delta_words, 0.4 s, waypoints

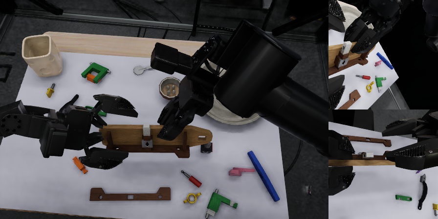R -3 605 219, -51 82 -28, 0 32 95, 12. L -63 571 191, 87 49 3, -24 47 -85, 82. Camera 759, 0 91 41, 100 0 0

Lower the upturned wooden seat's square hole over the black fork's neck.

R right 27 up 10 near 9 tipnear 17 cw 9 close 12 L right 0 tipaway 0 close 1
